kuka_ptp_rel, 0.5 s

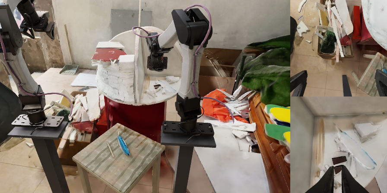R joints 26 93 53 -11 18 21, 391 -178 704, 68 -1 -73, -3 -100 -1, 9. L joints 14 75 92 -78 5 11, 281 363 900, 48 3 -87, 2 -100 -2, 90. Camera -647 -187 1158, 85 6 -52, 7 -100 0

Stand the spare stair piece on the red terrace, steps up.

R: PTP_REL {A1 -2.81, A2 4.35, A3 -11.08, A4 21.87, A5 -5.29, A6 -10.04}
R: GRIP(61.1)
